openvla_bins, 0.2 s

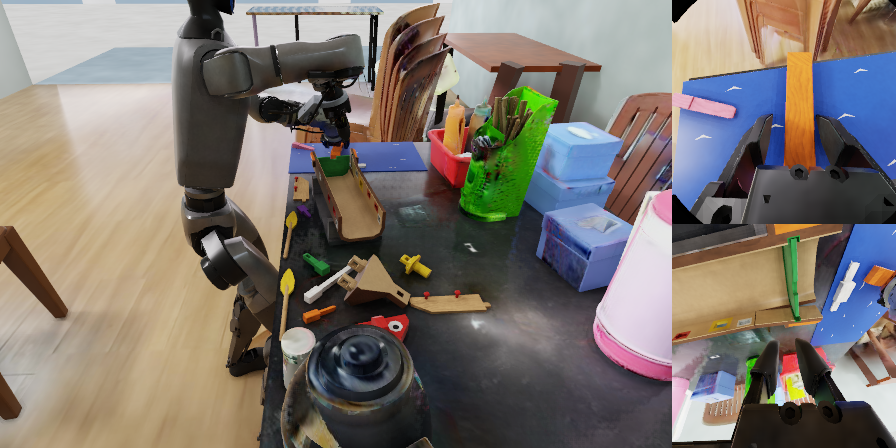R 24 -211 1005, 29 74 61, -3 -63 78, 18. L 3 -241 1299, 9 25 96, 99 6 -11, 49. Camera 519, 0 -84 -54

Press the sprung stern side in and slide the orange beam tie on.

128 128 128 128 128 128 58 128 129 128 127 128 128 149
